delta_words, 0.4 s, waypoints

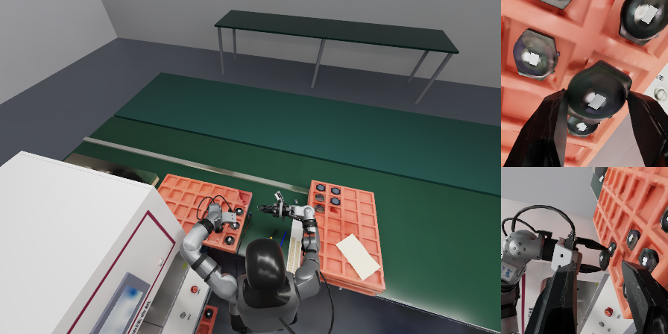R 51 914 480, -98 10 16, 14 96 24, 33. L -154 985 413, -3 100 -2, 13 -2 -99, 44. Camera 1104, 0 78 63, 100 0 0

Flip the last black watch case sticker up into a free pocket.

R right 6 up 1 near 1 tipaway 0 open 1 L left 7 down 14 near 10 tipnear 1 ccw 3 tipright 1 close 10
